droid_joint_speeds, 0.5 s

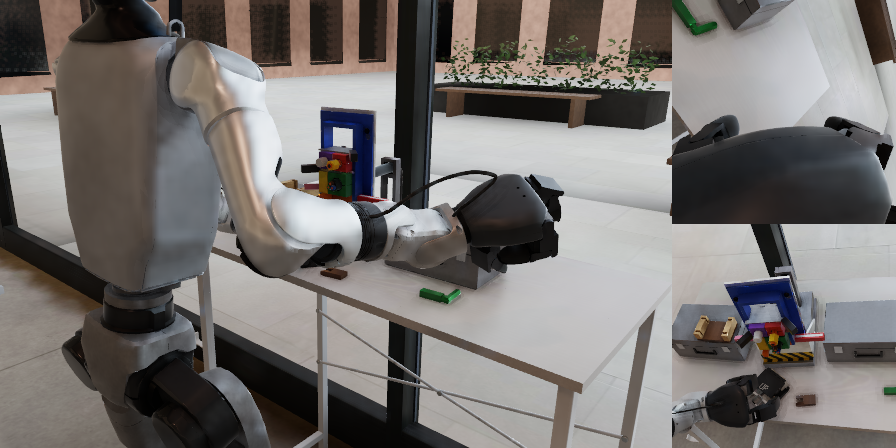R joints 15 -44 -8 -5 -15 22 -41, 276 -374 150, 80 4 -60, 55 -44 71, 75, tips -29 42 129, -32 129 127, -56 47 56. L joints -39 25 -73 55 91 8 76, 301 57 14, 63 -33 -70, -33 -93 14, 60, tips 14 42 127, 14 112 132, 44 34 51. Camera -389 -638 381, 72 62 -30, 65 -76 0

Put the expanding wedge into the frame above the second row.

[0.00, 0.00, 0.00, 0.00, 0.00, 0.00, 0.00, 0.16, 0.000, 0.000, 0.000, 0.000, 0.000, 0.000, 0.000, 0.000, 0.000, 0.00, -0.02, 0.00, 0.03, 0.00, 0.02, 0.02, 0.84, 0.000, 0.000, 0.000, 0.000, 0.000, 0.000, 0.000, 0.000, 0.000]
